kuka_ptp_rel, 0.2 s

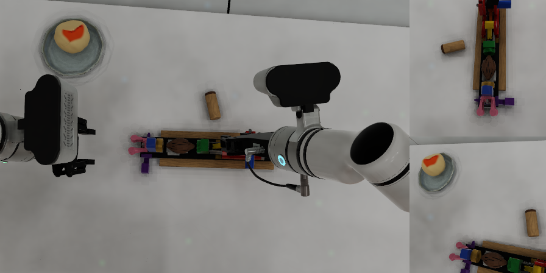R joints 93 76 -14 103 24 -15 -42, 322 -21 122, 23 42 -88, 24 -90 -36, 26. L joints -33 -59 -41 -100 -92 46 233, 301 207 118, 15 -30 -94, -99 -4 -14, 38. Camera 159 19 910, 21 1 -98, 5 -100 0

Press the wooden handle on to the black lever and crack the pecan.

R: PTP_REL {A1 0.42, A2 4.31, A3 2.63, A4 5.27, A5 -2.00, A6 -13.46, A7 0.98}
R: GRIP(28.0)
L: PTP_REL {A1 0.04, A2 0.04, A3 0.03, A4 -0.16, A5 0.20, A6 -0.08, A7 -0.21}
L: GRIP(39.5)
